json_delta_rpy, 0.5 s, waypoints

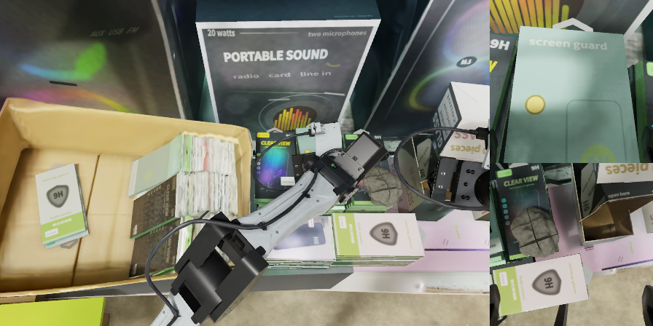R 271 -357 998, 48 -12 -87, -25 -97 0, 98. L 428 -175 822, 69 -6 -72, 6 -99 13, 98. Camera 48 23 1537, 47 -3 -88, -5 -100 0

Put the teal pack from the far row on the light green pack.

{"right": {"position": {"x": 0.0, "y": 0.1, "z": 0.1}, "rotation": {"roll": 0.1, "pitch": 0.1, "yaw": 0.1}}, "left": {"position": {"x": -4.5, "y": 3.8, "z": -8.5}, "rotation": {"roll": 1.3, "pitch": 1.7, "yaw": -0.7}, "grip": 1.00}}
